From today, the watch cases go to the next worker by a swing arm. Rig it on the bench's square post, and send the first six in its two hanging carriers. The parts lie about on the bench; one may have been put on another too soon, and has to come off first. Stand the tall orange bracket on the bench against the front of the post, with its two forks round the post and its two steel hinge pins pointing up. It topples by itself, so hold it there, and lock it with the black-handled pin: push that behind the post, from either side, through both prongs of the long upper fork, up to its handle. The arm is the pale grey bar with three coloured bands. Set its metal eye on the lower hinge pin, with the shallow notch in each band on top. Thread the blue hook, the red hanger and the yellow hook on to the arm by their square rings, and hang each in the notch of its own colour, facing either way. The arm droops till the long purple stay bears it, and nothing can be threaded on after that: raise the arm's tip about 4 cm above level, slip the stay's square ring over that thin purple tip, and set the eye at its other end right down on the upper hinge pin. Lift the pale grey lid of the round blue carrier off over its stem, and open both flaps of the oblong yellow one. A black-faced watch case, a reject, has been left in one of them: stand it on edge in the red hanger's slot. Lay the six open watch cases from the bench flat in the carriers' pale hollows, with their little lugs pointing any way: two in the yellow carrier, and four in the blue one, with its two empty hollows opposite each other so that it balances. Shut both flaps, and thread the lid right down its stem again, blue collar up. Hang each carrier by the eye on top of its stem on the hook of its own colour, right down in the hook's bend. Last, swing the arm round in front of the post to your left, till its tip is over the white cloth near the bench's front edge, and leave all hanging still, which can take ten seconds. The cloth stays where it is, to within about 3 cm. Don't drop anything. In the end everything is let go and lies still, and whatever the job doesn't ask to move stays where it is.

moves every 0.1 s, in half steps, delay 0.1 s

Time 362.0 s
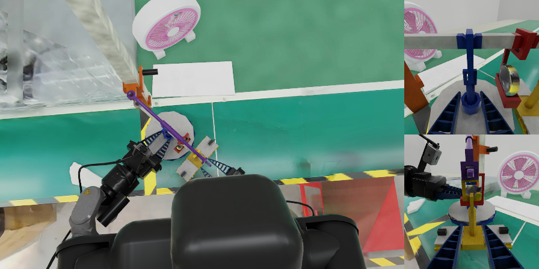C581 R502767272425509565565500576031e580713187 L472765294562522575577500436031e418714187

L495498493
hold
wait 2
L468516482492496499500e489488491
L385550437472490496500e466458469
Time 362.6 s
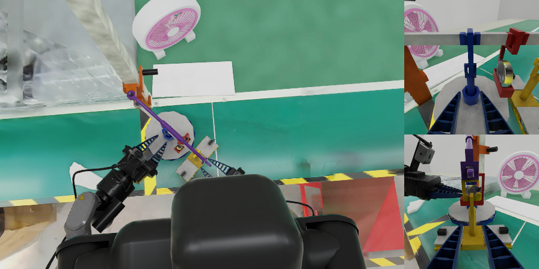C581 R502767272425509565565500576031e580713187 L469765291562522576578499437031e416710183

L287570382452480496500e442420450
L227546350446472499500e428388445
L227498348452470498500e431376455
L274462378464474499500e445390475
